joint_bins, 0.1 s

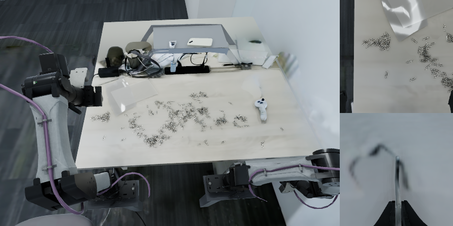R joints -99 132 59 -27 -44 77, 70 -552 -61, 70 3 -71, 0 100 3, 5. L joints 12 74 90 -78 6 11, 275 290 321, 49 -1 -87, -1 -100 1, 90. Camera -135 16 867, 52 -3 -85, -7 -100 0

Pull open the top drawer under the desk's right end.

116 134 139 112 132 113 0 128 128 128 128 128 128 255
